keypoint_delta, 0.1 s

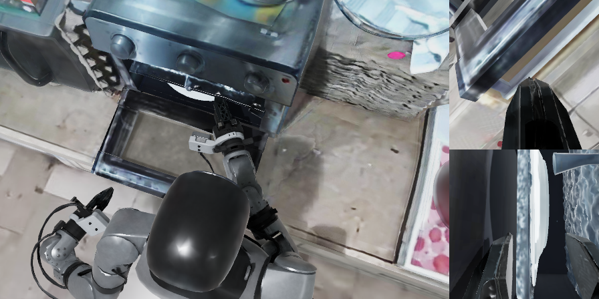R -16 848 358, -29 10 95, 2 -99 12, 43. L -276 953 173, 53 27 80, 55 61 -57, 0. Camera 950, 0 96 28, 100 0 0

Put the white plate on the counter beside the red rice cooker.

R492493510500499501500490499 L500500500500500500500500500
